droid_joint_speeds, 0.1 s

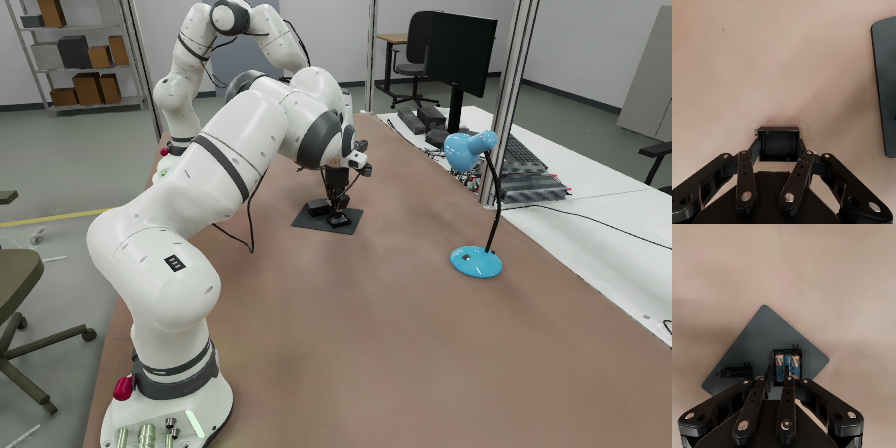R joints 31 53 29 -79 -28 126 55, 450 49 36, 0 0 -100, 16 -99 0, 22. L joints -17 30 -6 -120 9 150 17, 536 306 15, 0 0 -100, -73 -68 0, 63. Camera 125 -1041 694, 24 82 -53, 96 -28 0

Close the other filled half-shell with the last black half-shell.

[-0.01, -0.04, 0.01, -0.04, 0.01, -0.01, 0.00, 0.68, 0.00, -0.08, 0.00, -0.05, 0.00, 0.01, -0.01, 0.73]
